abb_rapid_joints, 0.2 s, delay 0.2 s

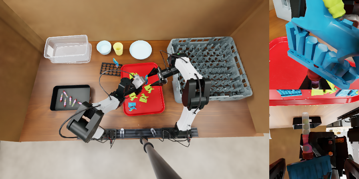R joints 3 120 92 -85 -61 70, 326 -77 161, -25 86 -44, -97 -23 10, 67. L joints -32 94 36 34 23 11, 323 -42 131, 49 -79 -36, -85 -53 1, 10. Camera 29 30 895, 31 -1 -95, -2 -100 0
T_ROB_R: MoveAbsJ [3.4,119.8,92.3,-84.6,-60.8,70.3], vmax, fine, tool0;
T_ROB_R: g_MoveTo 67.2;
T_ROB_L: MoveAbsJ [-31.9,93.8,36.2,34.3,23.0,10.8], vmax, fine, tool0;
T_ROB_L: g_MoveTo 9.5;

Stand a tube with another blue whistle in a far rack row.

T_ROB_R: MoveAbsJ [-7.2,121.7,99.4,-93.2,-59.6,62.5], vmax, fine, tool0;
T_ROB_R: g_MoveTo 67.8;
T_ROB_L: MoveAbsJ [-30.4,93.2,35.2,34.0,24.4,11.6], vmax, fine, tool0;
T_ROB_L: g_MoveTo 3.5;
